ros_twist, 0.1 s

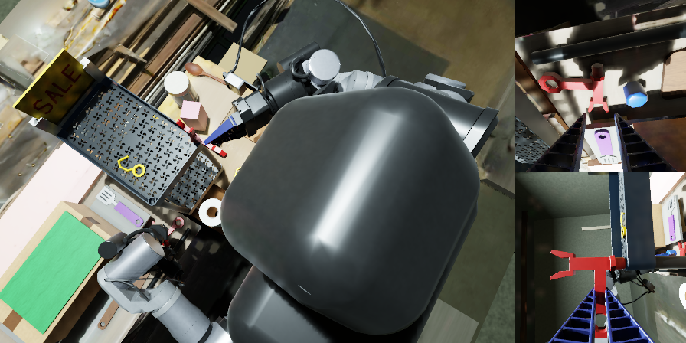R 298 -78 322, 51 86 -3, -7 0 -100, 14. L 365 206 39, 20 -4 -98, 21 98 0, 38. Camera 113 25 950, 10 -16 -98, -86 -51 0

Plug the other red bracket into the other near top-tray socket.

right_twist: {linear: {x: -0.003, y: 0.001, z: -0.015}, angular: {x: 0.00, y: 0.00, z: 0.00}}
right_gripper: {position: 0.000}
left_twist: {linear: {x: 0.000, y: 0.000, z: 0.000}, angular: {x: 0.00, y: 0.00, z: 0.00}}
left_gripper: {position: 0.039}
